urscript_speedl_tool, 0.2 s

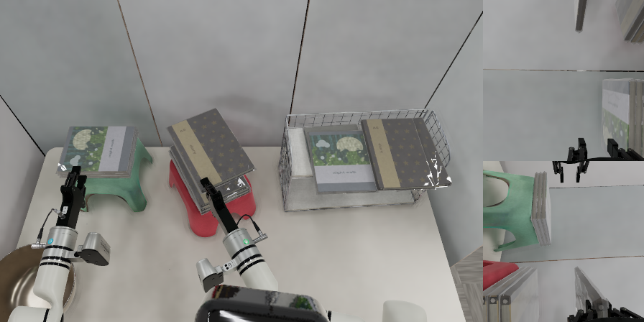R -76 772 435, -47 1 88, 0 -100 1, 14. L -376 786 466, -1 1 100, 0 100 -1, 34. Camera 1048, 0 84 54, 100 0 0

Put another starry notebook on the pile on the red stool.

speedl(in_tool([-0.008, -0.003, -0.001, 0.00, -0.01, -0.01]), a=5) # right
rq_move(255) # right
speedl(in_tool([0.000, 0.000, 0.000, 0.00, 0.00, 0.00]), a=5) # left
rq_move(103) # left
